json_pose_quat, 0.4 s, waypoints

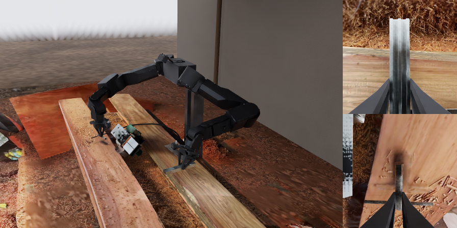R 602 -37 134, -2 -1 -100, 92 40 -2, 9. L 288 489 134, 44 4 -90, 12 -99 1, 28. Base. Camera 818 1732 898, -33 -88 -34, -93 36 0
{"right": {"position": [0.602, -0.037, 0.134], "rotation": [0.005, -0.547, -0.837, 0.007], "gripper": 0.009}, "left": {"position": [0.288, 0.489, 0.134], "rotation": [0.009, -0.973, -0.058, -0.224], "gripper": 0.028}, "base": [0.000, 0.000, 0.000]}

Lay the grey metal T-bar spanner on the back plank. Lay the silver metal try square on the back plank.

{"right": {"position": [0.639, -0.126, 0.136], "rotation": [0.011, -0.350, -0.937, -0.007], "gripper": 0.000}, "left": {"position": [0.397, 0.509, 0.143], "rotation": [0.006, -0.970, -0.042, -0.239], "gripper": 0.000}, "base": [0.000, 0.000, 0.001]}
